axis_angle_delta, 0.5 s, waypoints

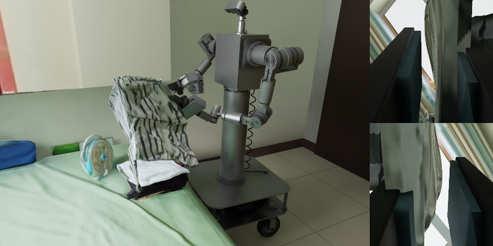R 461 111 617, 82 57 -2, -45 68 57, 12. L 444 144 566, 83 11 55, 47 -65 -59, 11. Camera 855 1408 923, -33 -88 -34, -94 35 0

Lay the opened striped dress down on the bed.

right position: 1.8 -1.0 -2.3; rotation: -0.14 0.94 -0.32 7.9; gripper: 0.0
left position: 1.3 -1.0 -2.2; rotation: -0.18 0.93 -0.32 7.7; gripper: 0.0
